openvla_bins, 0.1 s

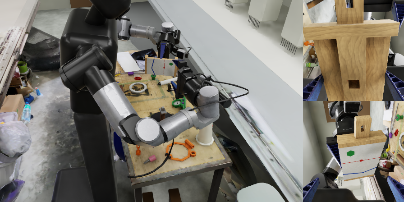R 96 -128 1144, -32 -53 79, -2 83 55, 103. L 45 -165 1226, -10 70 -71, 3 -71 -70, 92. Camera 905, 0 -79 -62

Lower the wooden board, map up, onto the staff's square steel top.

128 123 133 134 128 125 255 129 125 125 121 131 128 127
